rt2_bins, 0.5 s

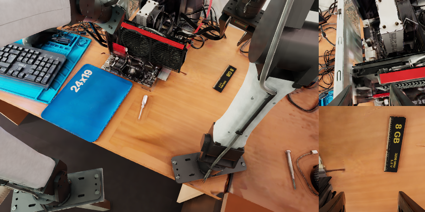R 311 -317 173, 7 1 -100, -68 -73 -5, 52. L 414 4 190, 68 -35 -65, -63 -74 -25, 37. Camera -93 1 564, 47 -15 -87, -19 -98 7

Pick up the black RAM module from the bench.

0 116 108 81 132 141 115 116 93 122 130 157 93 107 157
